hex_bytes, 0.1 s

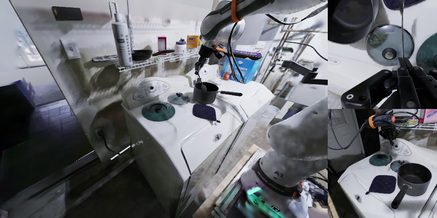R 216 242 748, -16 96 23, -59 10 -80, 3. Camera 499, 1 58 81, 100 -1 0

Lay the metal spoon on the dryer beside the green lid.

7E68A781282485B7E8FFF
